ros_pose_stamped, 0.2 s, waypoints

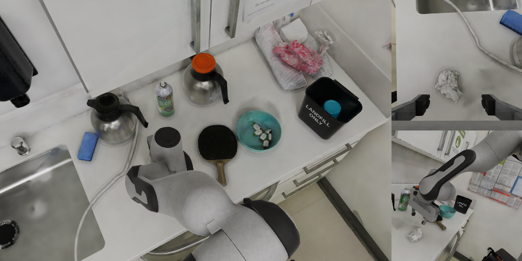R 489 318 115, 1 14 -99, 94 34 6, 77. Camera 84 206 1212, 46 0 -89, -2 -100 -1
pose: {position: {x: 0.4891, y: 0.3176, z: 0.1150}, orientation: {x: -0.573, y: -0.817, z: -0.060, w: 0.033}}
gripper: {position: 0.0770}

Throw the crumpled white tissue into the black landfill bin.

pose: {position: {x: 0.4695, y: 0.3177, z: 0.1097}, orientation: {x: -0.538, y: -0.843, z: -0.005, w: 0.006}}
gripper: {position: 0.0776}
